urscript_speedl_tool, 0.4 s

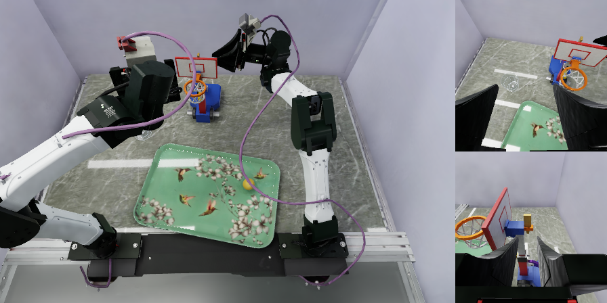R -29 586 710, -99 -13 4, 4 -3 100, 29. L -190 509 514, -23 23 95, 97 1 23, 85. Camera 878, 1 85 53, 100 -1 0

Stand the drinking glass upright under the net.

speedl(in_tool([0.000, 0.001, 0.000, 0.00, 0.00, 0.00]), a=5) # right
rq_move(170) # right
speedl(in_tool([-0.242, -0.057, 0.050, 0.12, 0.08, -0.04]), a=5) # left
rq_move(0) # left
